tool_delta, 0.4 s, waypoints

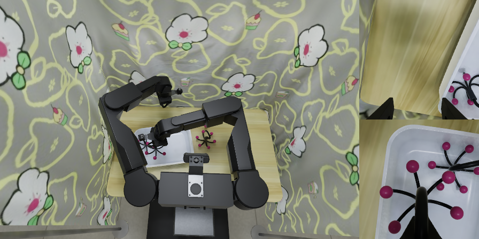R -139 989 378, -37 93 -9, -26 0 97, 7. L -107 1009 639, -14 99 -8, 31 -3 -95, 44. Camera 1209, -1 89 47, 100 1 0

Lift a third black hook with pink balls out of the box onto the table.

R371437445519501458493 L500500500500500500501
